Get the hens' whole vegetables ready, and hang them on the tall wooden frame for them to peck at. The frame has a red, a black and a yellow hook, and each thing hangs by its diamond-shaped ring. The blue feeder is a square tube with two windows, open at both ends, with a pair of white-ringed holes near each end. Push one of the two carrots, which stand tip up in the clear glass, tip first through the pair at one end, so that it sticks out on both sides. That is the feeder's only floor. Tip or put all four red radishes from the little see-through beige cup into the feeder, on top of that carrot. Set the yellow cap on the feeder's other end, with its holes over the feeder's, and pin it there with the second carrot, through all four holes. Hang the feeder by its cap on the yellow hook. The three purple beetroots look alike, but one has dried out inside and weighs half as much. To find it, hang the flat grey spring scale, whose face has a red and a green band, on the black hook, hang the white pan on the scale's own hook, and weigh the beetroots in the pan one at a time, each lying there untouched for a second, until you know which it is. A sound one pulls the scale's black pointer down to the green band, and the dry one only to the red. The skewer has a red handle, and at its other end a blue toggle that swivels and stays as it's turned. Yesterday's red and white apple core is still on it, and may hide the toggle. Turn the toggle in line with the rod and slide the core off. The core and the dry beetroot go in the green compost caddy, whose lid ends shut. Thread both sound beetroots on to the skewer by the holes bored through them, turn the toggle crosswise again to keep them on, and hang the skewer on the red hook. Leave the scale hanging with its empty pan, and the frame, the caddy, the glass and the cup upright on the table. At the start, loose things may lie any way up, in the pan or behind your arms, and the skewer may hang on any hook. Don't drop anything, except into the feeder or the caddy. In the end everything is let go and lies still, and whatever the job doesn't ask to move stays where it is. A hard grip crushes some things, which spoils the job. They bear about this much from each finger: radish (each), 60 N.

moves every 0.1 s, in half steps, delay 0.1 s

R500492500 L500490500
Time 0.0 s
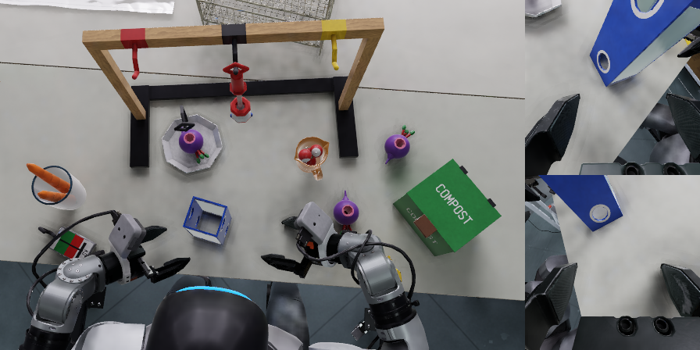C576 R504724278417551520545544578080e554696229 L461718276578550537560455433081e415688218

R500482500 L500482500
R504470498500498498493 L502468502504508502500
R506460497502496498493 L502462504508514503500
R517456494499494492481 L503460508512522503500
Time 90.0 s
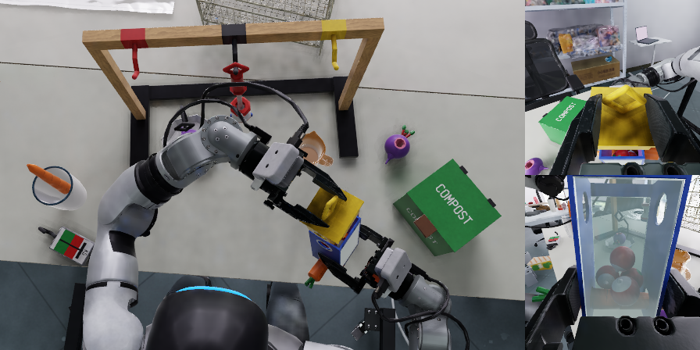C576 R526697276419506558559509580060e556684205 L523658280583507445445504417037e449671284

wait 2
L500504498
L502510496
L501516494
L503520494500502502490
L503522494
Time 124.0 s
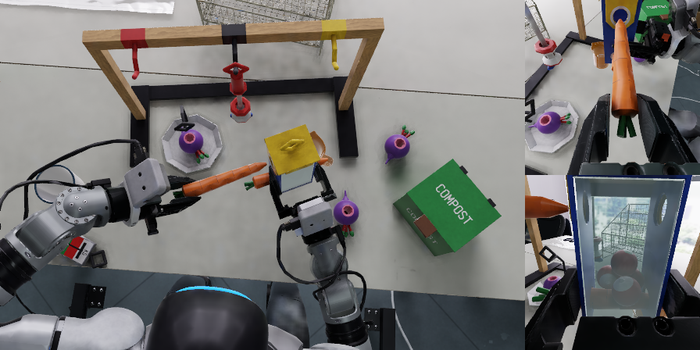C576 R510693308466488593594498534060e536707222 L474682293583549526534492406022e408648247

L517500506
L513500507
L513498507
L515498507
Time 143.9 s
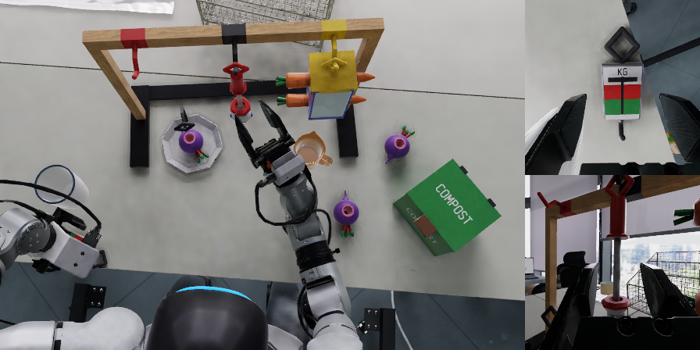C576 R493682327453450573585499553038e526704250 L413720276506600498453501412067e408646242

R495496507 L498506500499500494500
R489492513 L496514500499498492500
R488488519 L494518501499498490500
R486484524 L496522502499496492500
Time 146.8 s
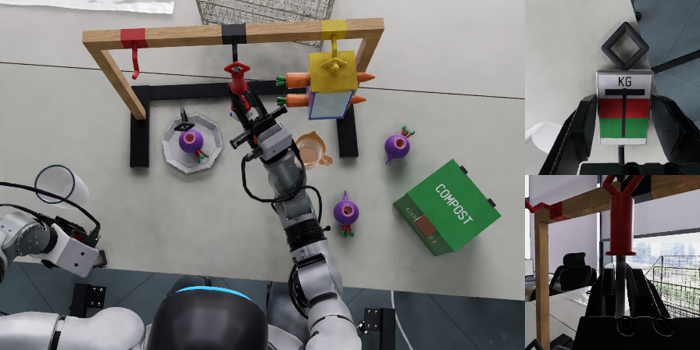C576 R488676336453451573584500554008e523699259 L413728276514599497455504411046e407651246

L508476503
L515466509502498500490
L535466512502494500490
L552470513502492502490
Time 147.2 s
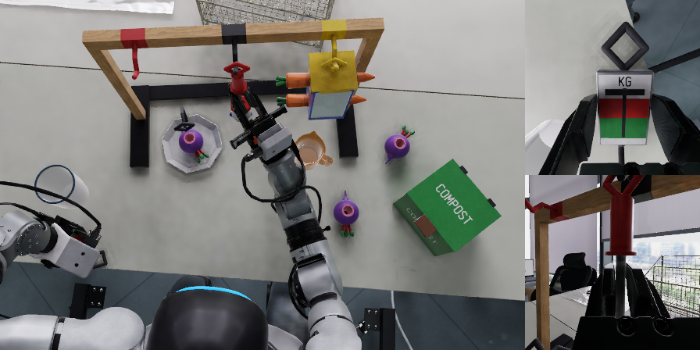C576 R487676335453451573584500554008e522699259 L414725276513599497455503411046e408649245

L570480517502490504490
L578486518504488504490
L566492515504488502490
L566492515506486499490
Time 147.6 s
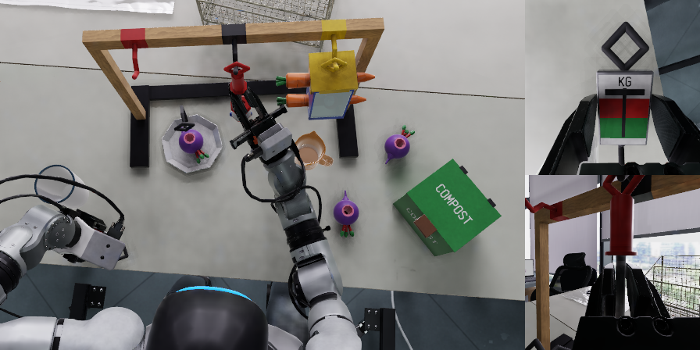C576 R487676335453451573584500554008e522699259 L425722278511599499460503409046e408648245

L572492521506484499490
L576492520508486499490
L577490522510482497490
L575490524513476493490
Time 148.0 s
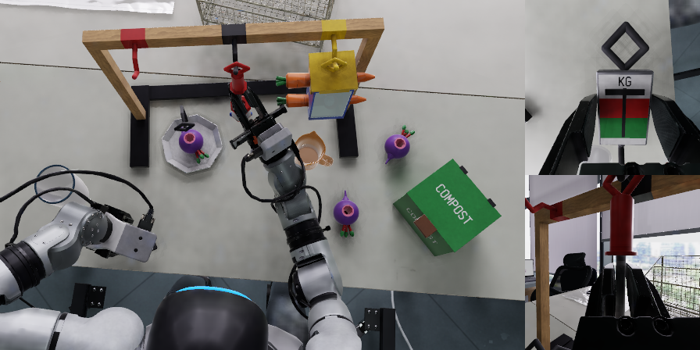C576 R487676335453451573584500554008e522699259 L438722281512599502467506406046e408652250

L565488525513478493490
L561486526515476488490
L566482533520472484490
L566478533524470477490
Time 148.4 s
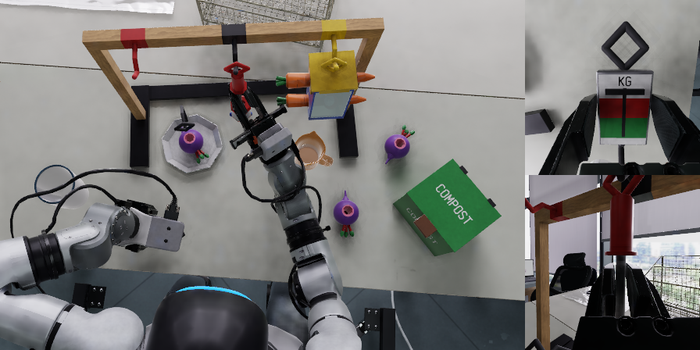C576 R487676335453451573584500554008e522699259 L450721285517598512481515403046e410656258

L556474534524468477490
L546472534526470475490
L544470534525474473490e502528504
L538466534525474471490e498524496
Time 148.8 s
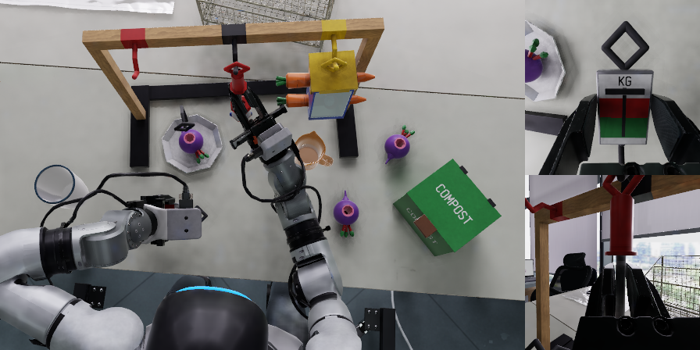C576 R487676335453451573584500554008e522699259 L459718290526592528503529404046e412661262

L538458538529476469490
R500498498498500498493 L536450540531476467490
R500498496 L538452534529478465490
R499492492494500499493 L538450534529478465490
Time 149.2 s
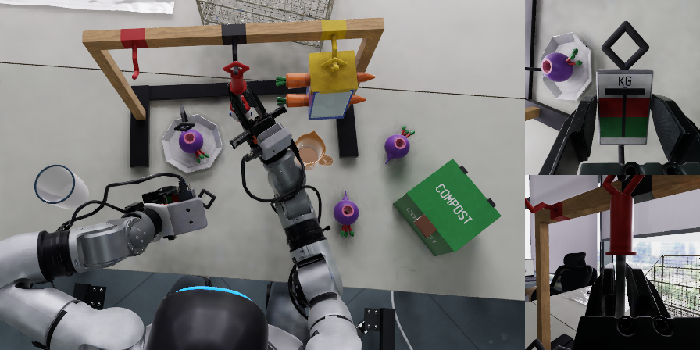C576 R487676335452451573584500555008e523699258 L464714295534582546524540411046e411664261

R501496490490500499493 L536448535529478465490
R500490482486500499493 L536446533527478465490
R500486476484500500493 L534444533527478465490
R499482468486500499493 L532440533526478463490
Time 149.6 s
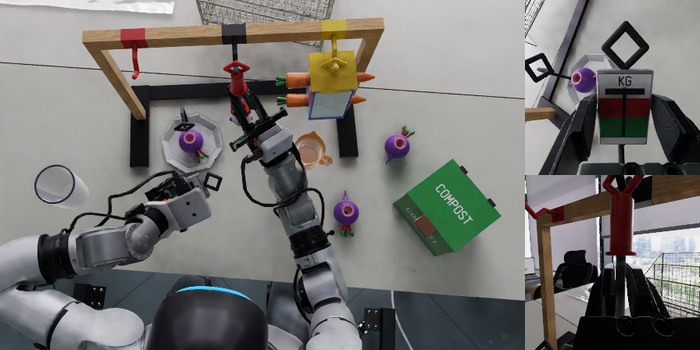C576 R488674333453455576584503554008e525701256 L469707300540567562545545423046e411667260

R498482462486500499493 L530440533526478463490
R502482458490500499493 L530436533526478463490
R507484453492498497493 L532434533526478463490
R519490454496498496493 L528434533524478463490
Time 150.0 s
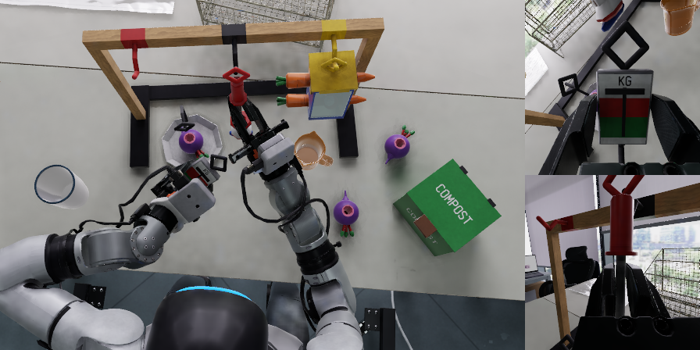C576 R488671328453460579584506554008e528703252 L473700305542552574561544434046e412671261

R530496455499498494493 L526434536524476463490
R552506460501496490493 L524432536525476465490
R569512465501496488493 L526428534525478465490
R552510477499496492493 L515446525518484476490
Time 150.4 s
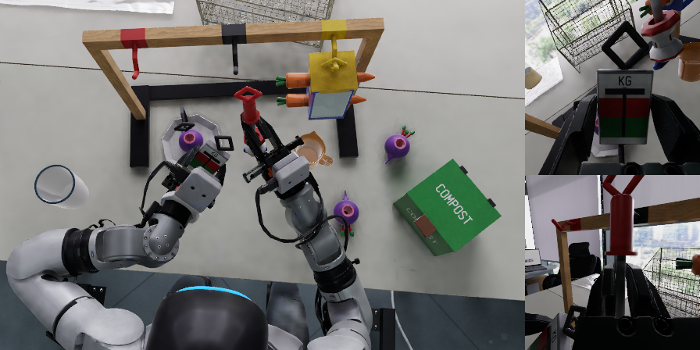C576 R494670319449464578583502555008e536704246 L479691310539532586580535451046e418678265

R554510482499496492493 L514448523516486478490
R567518485499496490493 L514446523518484478490
R575524486497498488493 L518442522519484474490
R579522488497496488493 L519436526521480472490
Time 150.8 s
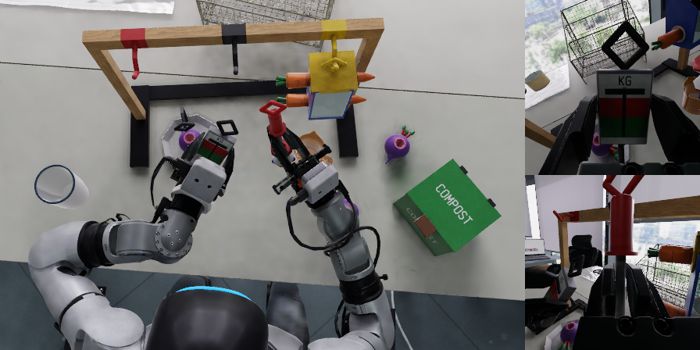C576 R504673316443468576581497559008e544702240 L482684314534521592588527461046e424682269

R581526490495496486493 L523430530521480468490
R562520496495500492493 L516444522518486476490
R544512497498502496493 L512448521516484478490
R534510499498502496493 L514444519516484478490
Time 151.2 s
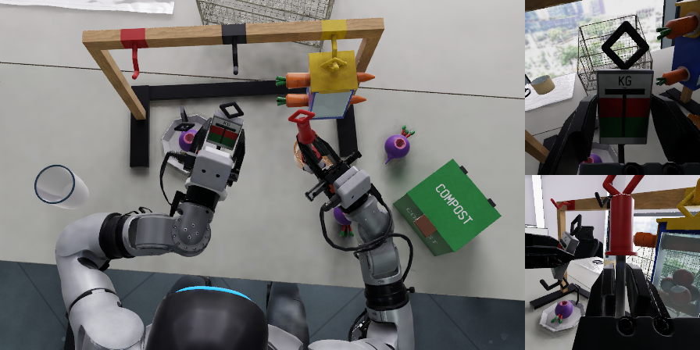C576 R514676314439473574578493562008e549699236 L485677318526509596595517472046e431685273

R534512499497502494493 L520442518516486476490
R528508501 L507458513512490485490e537512506
R520508502 L509462509512492485490e536514502
R516506500 L505460512513492487490
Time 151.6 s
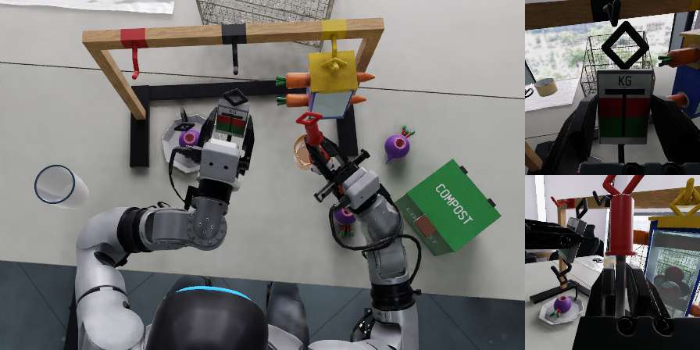C576 R517677314437474574577491563008e550699235 L489671321520502598598508480046e438686275

R514506501 L505458512513492487490
R514506501 L507460507511494487490
R514506501 L509462505511494487490e532506503
R510504501 L504468504509496491490e528508499
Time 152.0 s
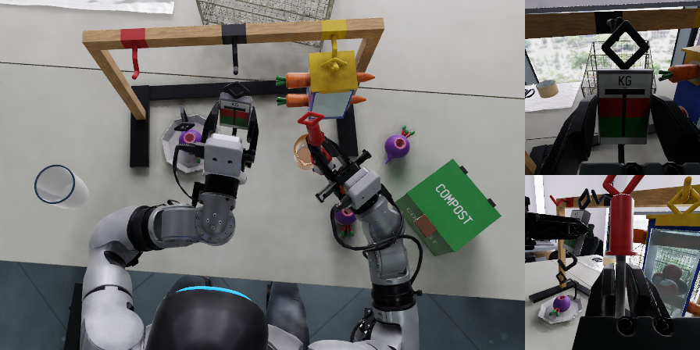C576 R518677314438475574578491562008e551699235 L490668323516498599599503484046e443688275

R506502501 L502468504509494491490
R504502502 L503468506509494491490
L506470503509496491490
L502472502509498493490
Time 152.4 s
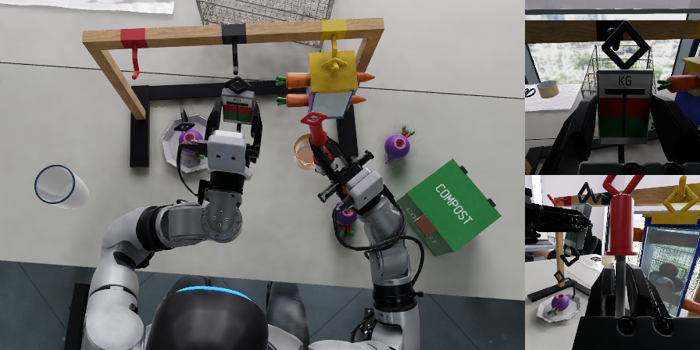C576 R519677314439475575578491562008e551698235 L491666324513496599599499487046e446689275

L502476498508500495490e512502499
L504476496508502495490e512502499
L502478498508500495490
L502478496508502495490
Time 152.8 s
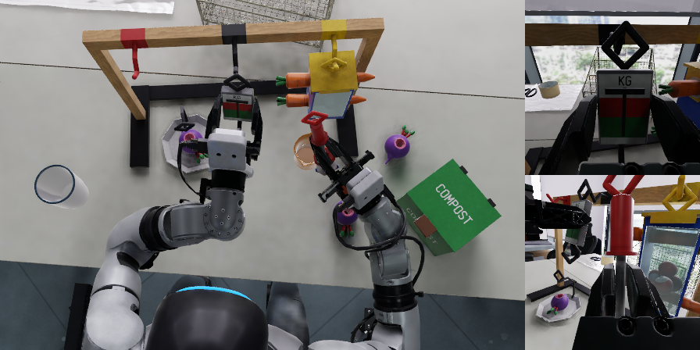C576 R519678314439475575578492561008e551698235 L491666324511495599599498489046e448690275

L504482496506502497490
L504488496
L502494500
hold
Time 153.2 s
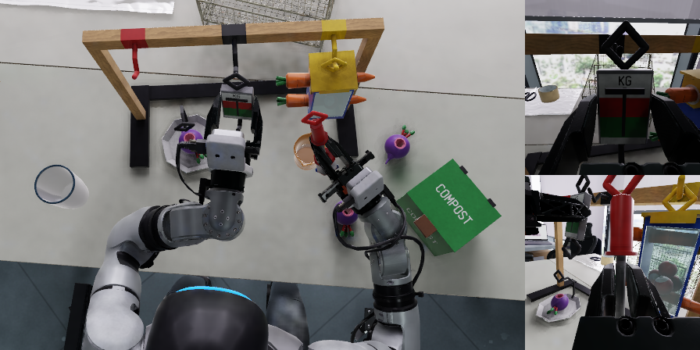C576 R519678314439475575578492561008e551698235 L491663324511492599599498488046e448689275

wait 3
L500502498
L498502498500500498490
L498504502
L499506506
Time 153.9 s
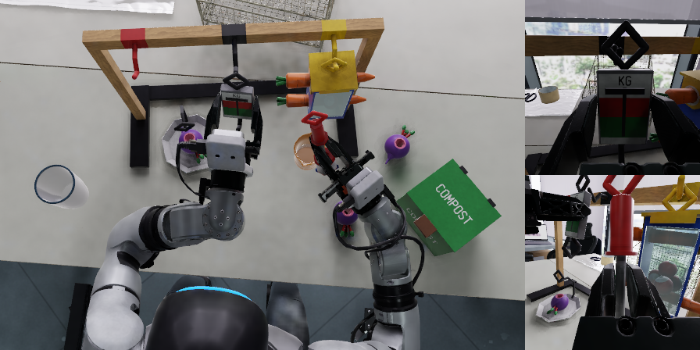C576 R519678314439475575579492561008e551698235 L491663324512492599599497488046e448690275

L499508514e505512491
L498510520e505512491
L494512525502498500490
L494512525
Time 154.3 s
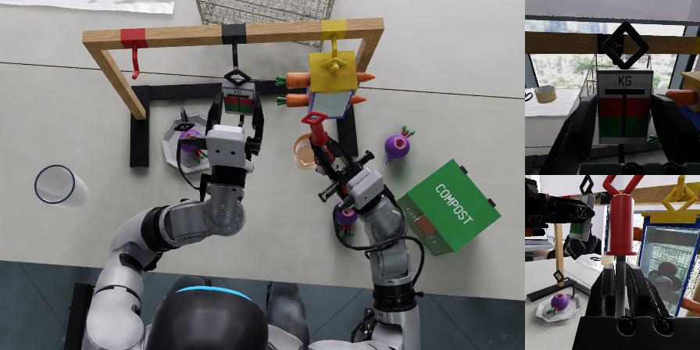C576 R519678314439475575579492561008e551698235 L491664326512491599599496487046e449691274

L496516522508500499490
L498520520510500501490
L497514512508500501490
L501512510508500499490
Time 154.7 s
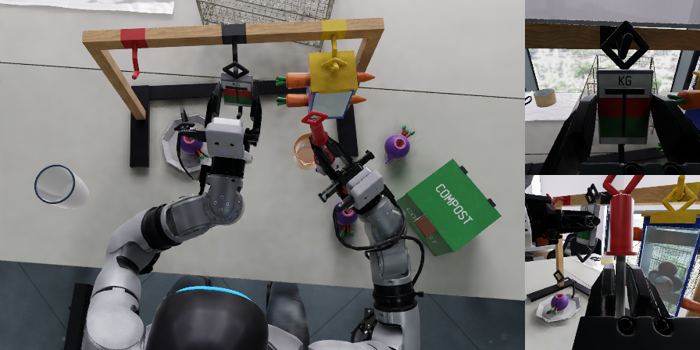C576 R519678314439475575579492561008e551698235 L490666330512487598599497488046e447692273

L501512508510500499490
L499514508510500501490
L499512506512500501490
L499514508512500501490
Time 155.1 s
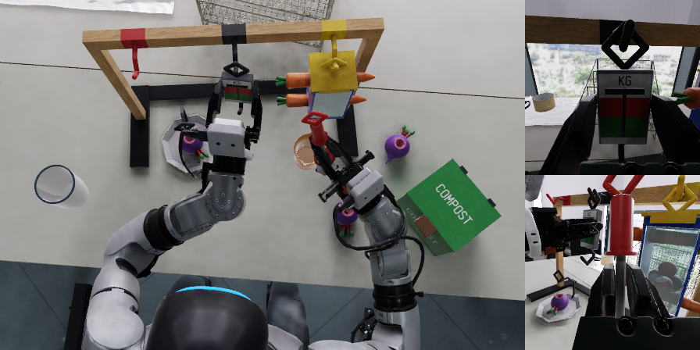C576 R519678314439475575579492561008e551698235 L491668332512482598599497488046e446693272

L499512506510500501490
L498508504508500501490
L498510502
L498510500
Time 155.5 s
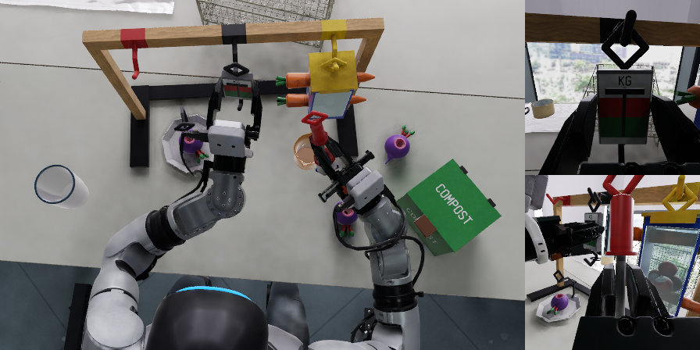C576 R519678314439475575579492561008e551698235 L491669333512476596599498487046e446694271

L498510500
L498510500
L498510500
L498510500
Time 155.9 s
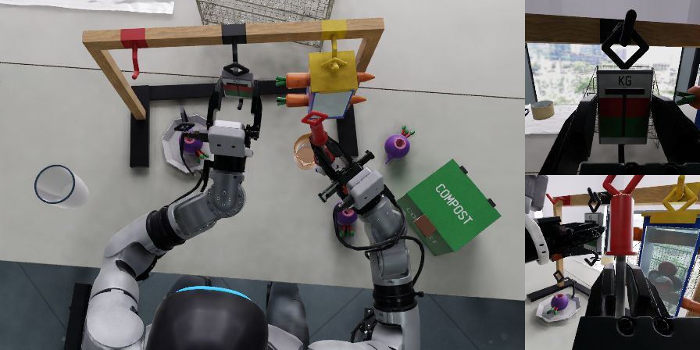C576 R519678314439475575579492561008e551698235 L491669333512475596599498487046e446694271

L498510500
L500510500
L500508500
L500508500
L500508500
L500508500
L500508500
L500508500
L500508500
L500508500
L500508500
L500508500
L500508500
L500508500500500502514
